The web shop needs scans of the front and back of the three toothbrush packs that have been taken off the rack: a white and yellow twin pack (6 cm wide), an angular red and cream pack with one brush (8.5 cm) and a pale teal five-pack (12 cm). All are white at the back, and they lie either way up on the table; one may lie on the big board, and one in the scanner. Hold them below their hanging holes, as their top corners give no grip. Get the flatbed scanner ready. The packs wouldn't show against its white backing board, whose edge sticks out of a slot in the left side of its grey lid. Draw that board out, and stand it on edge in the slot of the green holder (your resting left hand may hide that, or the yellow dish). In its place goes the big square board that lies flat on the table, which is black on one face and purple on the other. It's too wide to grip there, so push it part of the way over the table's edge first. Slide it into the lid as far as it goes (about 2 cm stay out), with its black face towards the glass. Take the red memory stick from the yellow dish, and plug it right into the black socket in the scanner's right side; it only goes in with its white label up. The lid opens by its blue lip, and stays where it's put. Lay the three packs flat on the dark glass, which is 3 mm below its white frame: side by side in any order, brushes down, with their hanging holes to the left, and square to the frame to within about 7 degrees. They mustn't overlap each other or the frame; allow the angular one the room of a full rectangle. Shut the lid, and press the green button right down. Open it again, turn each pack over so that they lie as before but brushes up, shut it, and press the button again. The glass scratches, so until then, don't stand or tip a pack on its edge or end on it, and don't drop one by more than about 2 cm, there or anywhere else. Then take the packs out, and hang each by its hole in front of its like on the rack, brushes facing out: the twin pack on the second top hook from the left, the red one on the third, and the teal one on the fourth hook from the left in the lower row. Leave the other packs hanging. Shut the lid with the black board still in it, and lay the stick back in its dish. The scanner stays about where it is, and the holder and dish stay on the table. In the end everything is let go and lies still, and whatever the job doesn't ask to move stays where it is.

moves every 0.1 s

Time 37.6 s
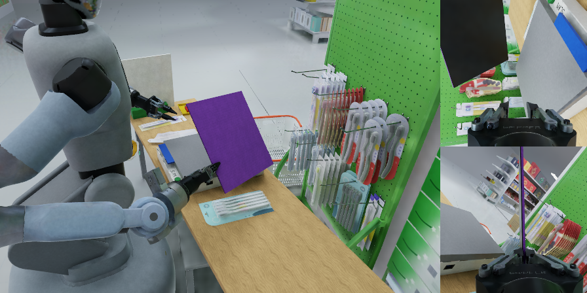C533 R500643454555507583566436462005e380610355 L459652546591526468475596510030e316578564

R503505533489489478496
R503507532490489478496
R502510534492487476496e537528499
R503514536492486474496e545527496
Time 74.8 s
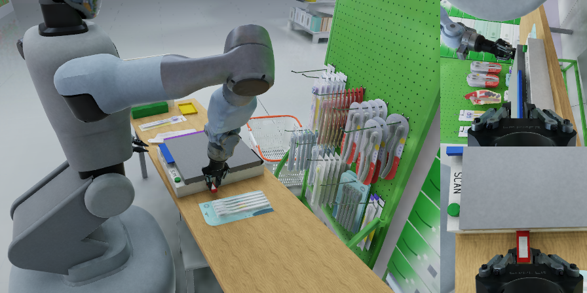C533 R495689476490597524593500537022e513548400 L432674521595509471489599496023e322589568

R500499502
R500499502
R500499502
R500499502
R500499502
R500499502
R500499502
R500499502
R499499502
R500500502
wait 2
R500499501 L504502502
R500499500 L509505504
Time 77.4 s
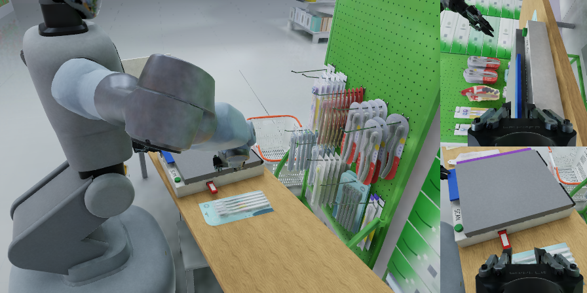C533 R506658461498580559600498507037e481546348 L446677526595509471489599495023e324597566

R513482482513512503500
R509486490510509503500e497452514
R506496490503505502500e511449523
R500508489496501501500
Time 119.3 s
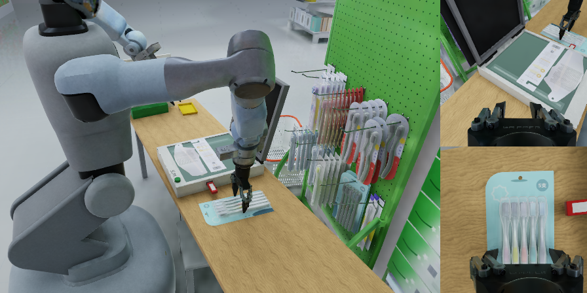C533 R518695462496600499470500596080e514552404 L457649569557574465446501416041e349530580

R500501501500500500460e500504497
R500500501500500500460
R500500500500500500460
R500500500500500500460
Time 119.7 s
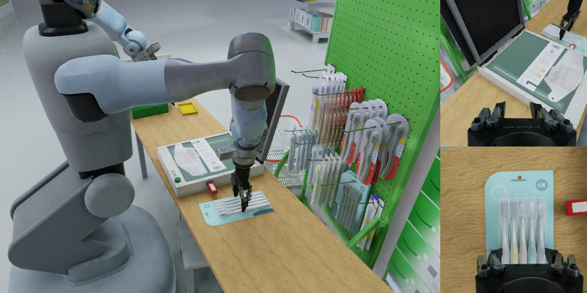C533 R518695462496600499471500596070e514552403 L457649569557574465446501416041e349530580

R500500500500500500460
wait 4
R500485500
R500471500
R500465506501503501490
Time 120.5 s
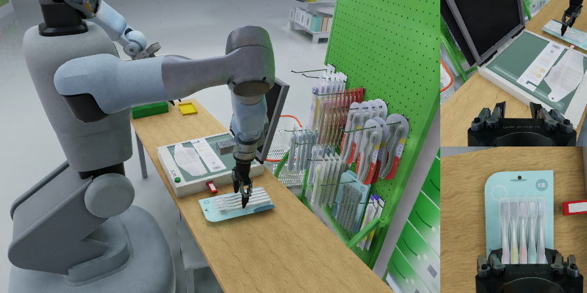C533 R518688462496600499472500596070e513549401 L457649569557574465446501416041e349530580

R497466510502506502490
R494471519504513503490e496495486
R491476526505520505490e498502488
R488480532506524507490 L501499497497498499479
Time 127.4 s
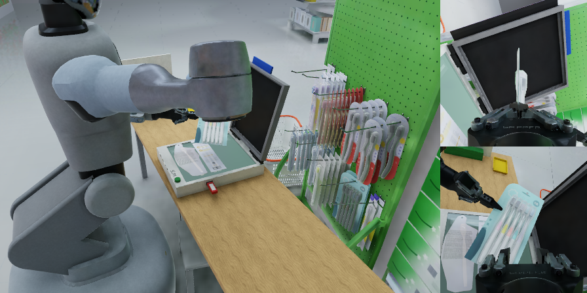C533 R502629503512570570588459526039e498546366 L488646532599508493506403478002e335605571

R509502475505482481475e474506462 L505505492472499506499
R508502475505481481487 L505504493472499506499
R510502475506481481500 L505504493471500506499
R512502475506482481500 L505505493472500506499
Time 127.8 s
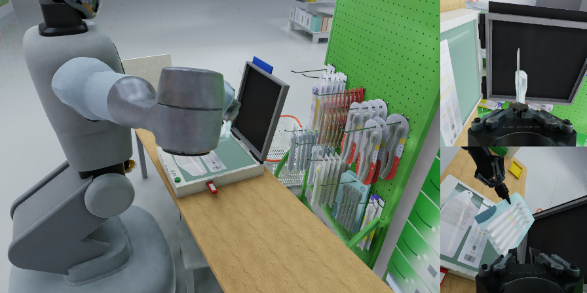C533 R505629493510561579560433544021e487551351 L490648529598515489517404520002e334609568

R515502474507481479500 L504505495475499505499
R516503473507479477500 L504505495476499505499e495517483
R513506483504486484500 L504503497484499503499e494516481
R511506494503493492500 L502501500490499501499
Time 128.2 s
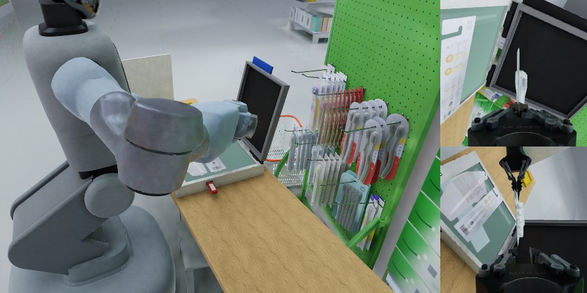C533 R510629486505552585529418549021e478558342 L491650527597517486522414545002e333613563

R503507503501496497500 L500501500495500501499
R502510507 Le494509486
R500506505e507501505 Le494509486
R500503501e501505500 L500498500
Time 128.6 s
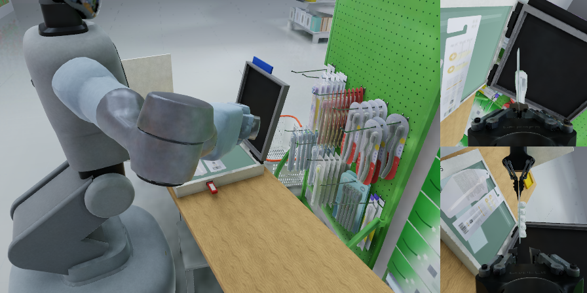C533 R511631488503551586524416549021e481557345 L491651527597518485523416549002e331616559

L500498499
L500498499
R500502499
R500502499
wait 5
R498507509
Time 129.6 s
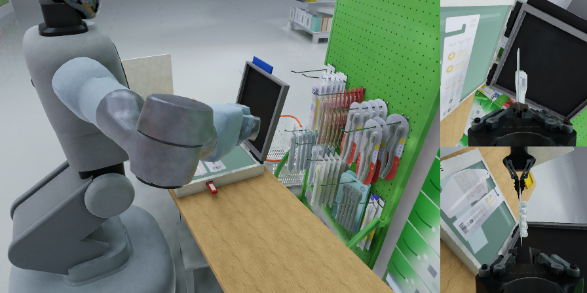C533 R511632488504551586525416549021e482557346 L492650527597518485523416549002e331616559

R497514519500500501500
R495513517
R499508511
R501507513
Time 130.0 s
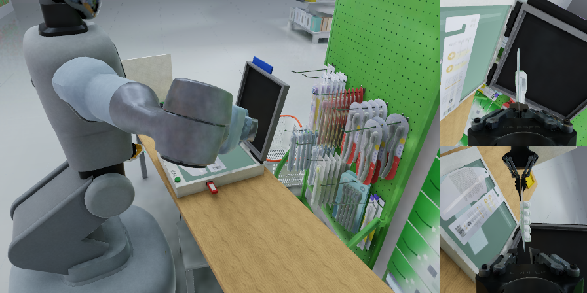C533 R511636494503551586525417549021e489555353 L492650527597518485523416549002e331616559

R500509517
R499507512
R499504506
R500501503500501500479
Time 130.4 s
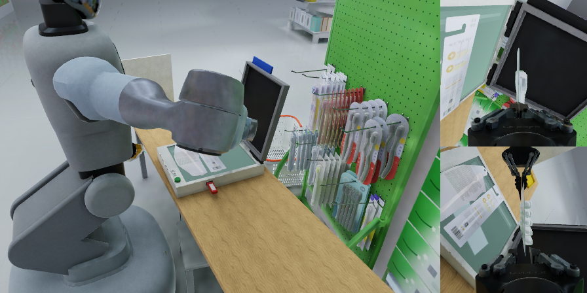C533 R511639498503552586525417549021e494554357 L492650527597518485523416549002e331616559

R499500502500500500479
R498499501500499500489
R497500501e499504498
R497499501e499504498
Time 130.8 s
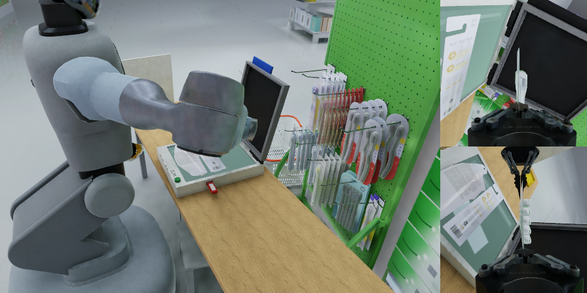C533 R511639498504552585525417549002e494554357 L491650527597518485523416549002e331616559

R497500501
R497500501
R497500500
R497500500
R497500501
R497500501
R497500500
R497500500
R497500500
R497500500
R497500501
R497500501
R498500500
R498500500
R497500501 L500500500500500500515
R497500501 L500500500500500500515
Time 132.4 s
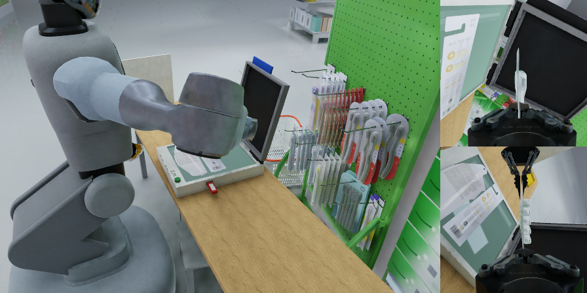C533 R511639498504552585525417549002e494555357 L492650527597518485523416549004e331616559

R498500500 L500501499500500500511
hold
hold
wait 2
L495501501
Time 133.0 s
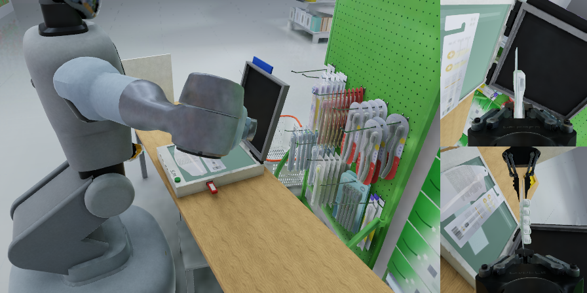C533 R510639498503552585525417550002e494555357 L491650527597517485522416549016e330615559

L490499501
L477497502
L467495503e471472490
L464496504501502501500e469470486
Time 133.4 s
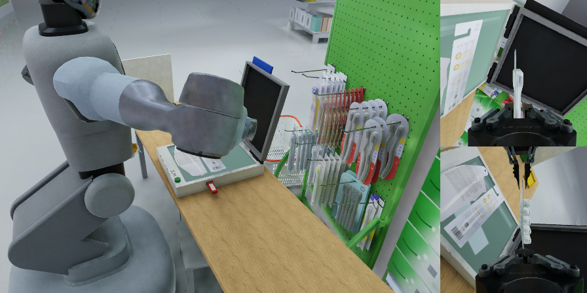C533 R511639498503552585525417550002e494555357 L484648528597517485522416549016e324609558

L465497507502501501500
L473497510509505500500
L478499510515510499500
L484500516522515498500e498472513
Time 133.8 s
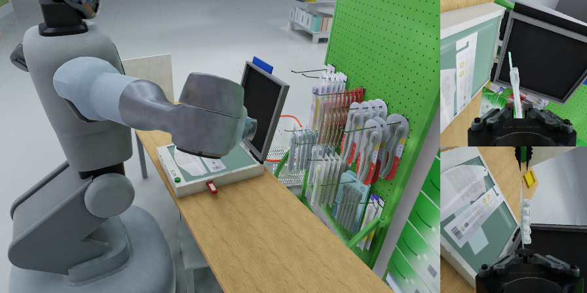C533 R511639498503552585525417550002e494555357 L473646532596517479524410537016e318594560

L487504520527517497500e502477513
R500500501500501504499 L491504523527516497500
R500500501499503507499 L492503521525516498500
R500502501497505513499 L493502520524515497500
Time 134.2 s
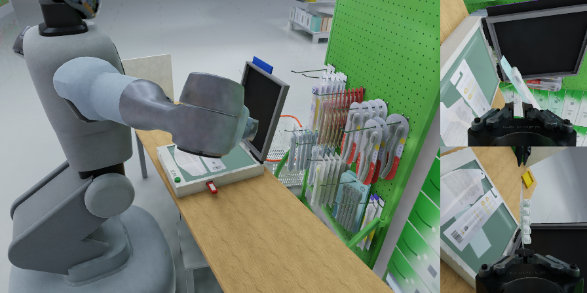C533 R510639498502553585534420549002e494555358 L468647539589524461522403489016e320585566

R499502501496506519499 L493502520524515497500
R500501502496507523499 L493502519524515497500
R501501502496509525499 L494500520524516497500e510482515
R501501502495509526499e506506506 L494501520524516497500e511481516
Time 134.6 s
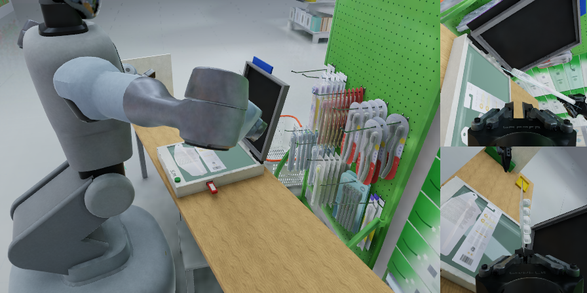C533 R510639499493556583562437547002e496554360 L465647545582533453511411457016e322581570

R500503502495508526499e506509506 L494502519525516497500
R501503502495509526499 L493502519524515497500
R501504501495509527499 L494499519524515497500
R501505502495509526499 L495499519524515497500e507488508
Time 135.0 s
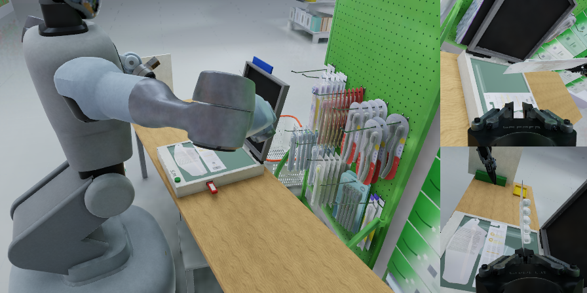C533 R509640500481556581587471541002e499556363 L462649553572547449493432427016e325578573

R502507501495509526499 L495499518524515497500e507487508
R500508501495508527499e507514508 L494501517524516497500
R501509501495509527499e507517508 L494499517523516496500
R500510502495509527499 L495499518524516496500
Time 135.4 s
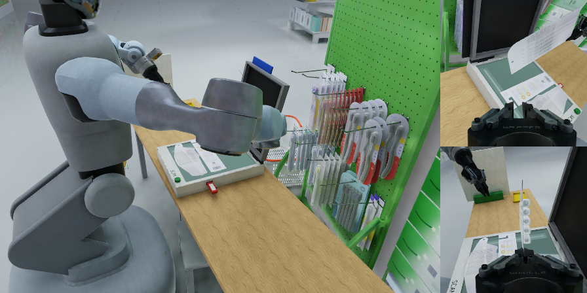C533 R509642501469550581595515527002e502561367 L459650562562563454468467411016e327575575

R499511502495509527499 L495499518524515497500
R500513501495509527499 L496498515521514497500
R500514501495509527499 L497498512519514497500
R500515501495509527499e505522508 L498499508514510498500
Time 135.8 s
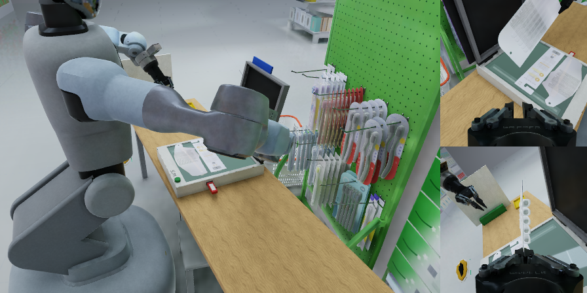C533 R508647501462541583584553512002e505566371 L457650569557573463450495414016e327574575

R499516501495508527499e503525507 L499498504508506498500
R499517501495508527499 L499499501503502499500
R499517502495509527499
R499519502495510530499
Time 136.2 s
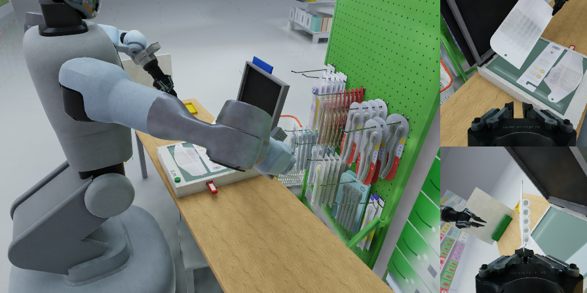C533 R508653502459530586556583498002e506575375 L456649569557574464446500416016e327574575

R498521502495510532499
R498524501494510530499
R498524500495509528499e499525508
R497522500496507522499e499521508
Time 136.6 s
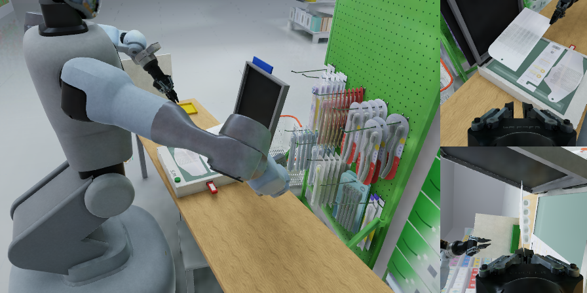C533 R508661503461519590516598486002e507584379 L456649569557574464447500415016e327574575

R498519500497505516499 Le501495502
R498519500499502508499 Le501495502
R498522499500501503499
R498515499
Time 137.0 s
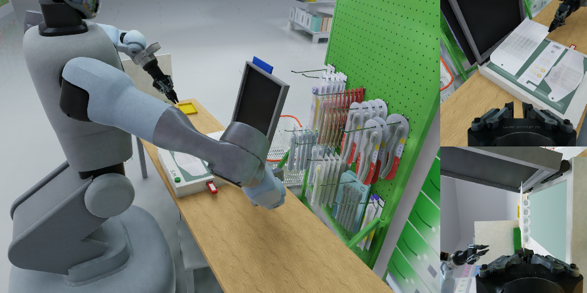C533 R507668503462516591505599484002e507589382 L456649570557574465447500415016e327573575

R499505500e502500506 L501500499
Re503498505
R499499501
hold
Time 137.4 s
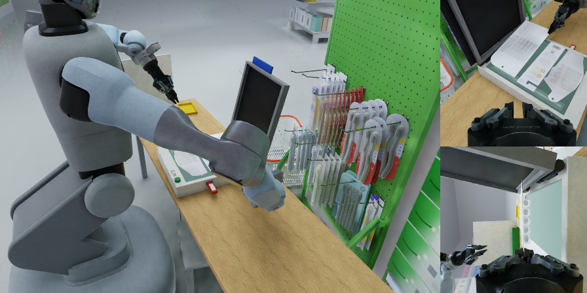C533 R507669503462517591505599484002e508589383 L456649569557574465447500415016e327573575

hold
R498499501
R498499501
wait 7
R499505498
R497510496500499500499
R498514495497498499499
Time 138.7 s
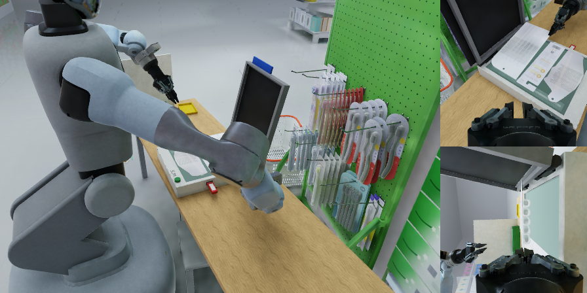C533 R506671502461516591505599484002e508589384 L456649569557574464447500415016e327573575

R500513496495499498499
R501511497493500496499e505487504
R501512497491500495499e506483504
R501515495489499495499
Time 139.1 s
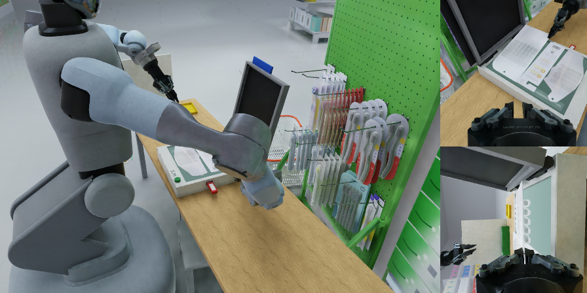C533 R506674502462526589509597476004e509585385 L456649569557574464447500415016e327573575

R500516495489499495500
R500515494490499496500
R499514494490500496495
R499513494492500497494
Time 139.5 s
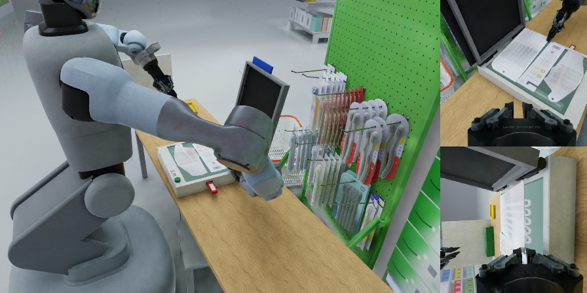C533 R507678502463538585514593465008e510581385 L456649569557574464447500415016e327573575

R499510495494499497493e504488507
R499510495495499498509e504490507
R499509495497499499508
R499506495498500500506
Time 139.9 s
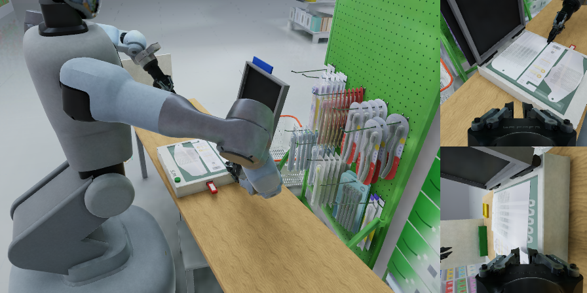C533 R506680501464542583516591461014e511579386 L456649569557574464447500415016e327573575

R501502498
hold
R502500498
R501500498
hold
hold
R502501499
R502501499
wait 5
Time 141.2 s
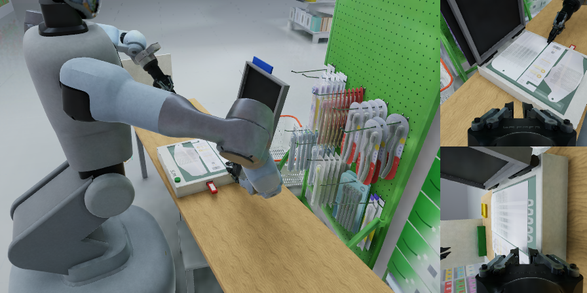C533 R506680501464543583516590460015e511578386 L456649569557574464447500415016e327573576

R503499493 L505494500501501500519
R506498487 L510488500501502499519
R507493485 L522473500502505498513
R506489487 L530462501502506498500
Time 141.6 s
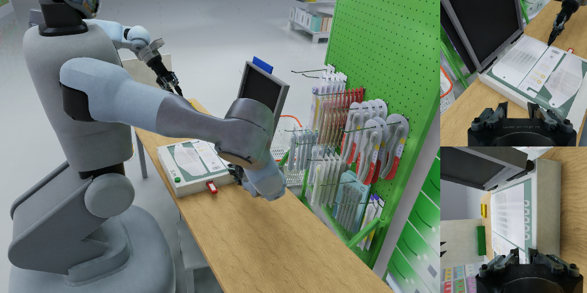C533 R509679496464543583516590460015e510576383 L462643569556574463443502418034e332572579

R498484489501497495500 L538452501503507497500
R490482489501495491500e497477488 L540449502504507497500
R477487488501490483484e495475484 L545445502504508496500
R466494485500486476484 L547443503504509496500
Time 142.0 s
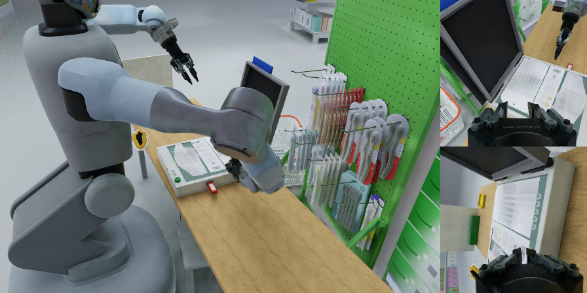C533 R506674491465549580533586462009e508569378 L476625568554574460435507424034e345568587

R460495486501485476492 L549445504504509496500
R458494487502484476500 L551447504504509496500
R458495487501485476500 L551454504504509496500
R459495486501485475500e483495472 L551458503504509496500
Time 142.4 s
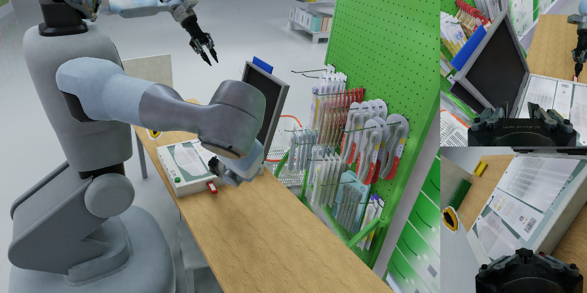C533 R490675483471564571574562474000e503563368 L499604567551573455424515437034e370556594

R458494487502484476500e481499472 L551467503504509496500
R459493488502485476500 L551472504504509496500
R458494488501485476500 L552480504504509497500e558476494
R457494488502485476500 L555485504504509496500e561479489
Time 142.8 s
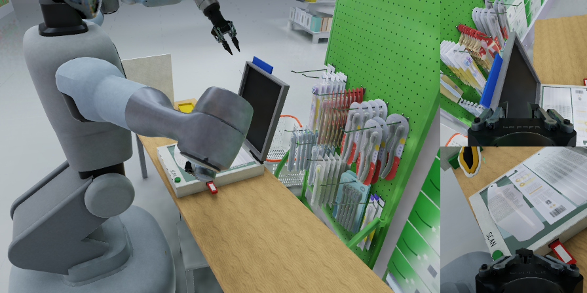C533 R478675478481573566594533491000e497562359 L517594567549573452417522448034e391548593

R460494488502486478500 L558488505504510496500
R462494488501487480500e488507486 L561489506504510497500
R472496492500491487500e492508490 L543502505503506498500
R478497496501495494500 L523513504501502498500
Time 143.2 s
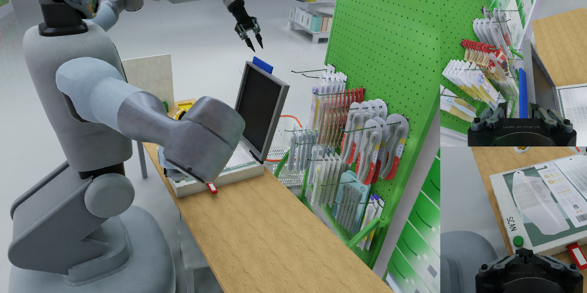C533 R465673473492576564600502509000e492563354 L540592566545573449412529463034e417544586

R491498499501497496500 L504522505
R494499499 L498523500
R498499500 L494522499e494501503
L494522500e494500502
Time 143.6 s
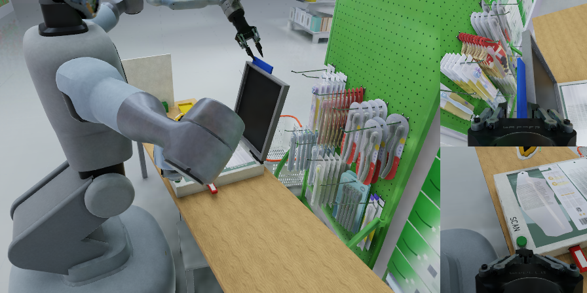C533 R464673473493576564599500511000e492564354 L540599566546573449412529463034e417546586

L496513501
L498503500
hold
hold
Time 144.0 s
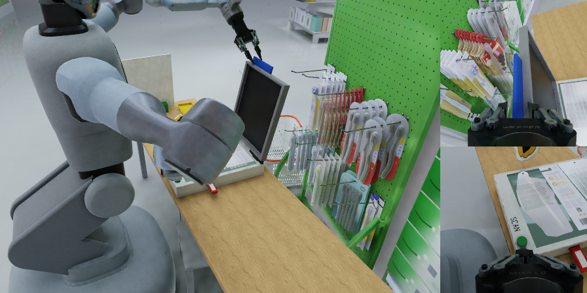C533 R464673473493576564599500511000e492564354 L539603566545573449412529463034e416546587

hold
hold
hold
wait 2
L486496495501500499481
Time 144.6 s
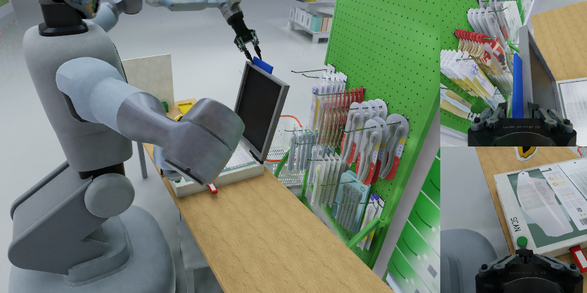C533 R464673473493576564599500511000e492564354 L539603566546573450412529463031e413546587

L473493488502500497481
L461492482502501496486
L454495477502502497495
L449500475501502497500
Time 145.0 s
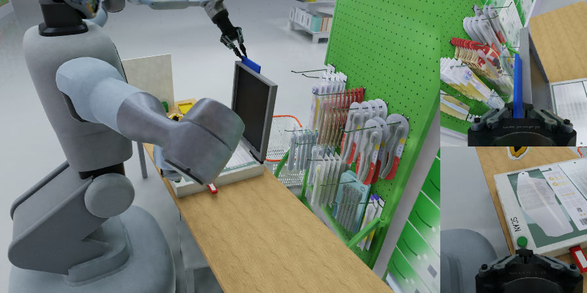C533 R464673473493576564599500511000e492564354 L524599561551571452415536462016e395546592

L448503474501502497500
L447508473501503495500
L448512473501503494500
L447516473502503491500
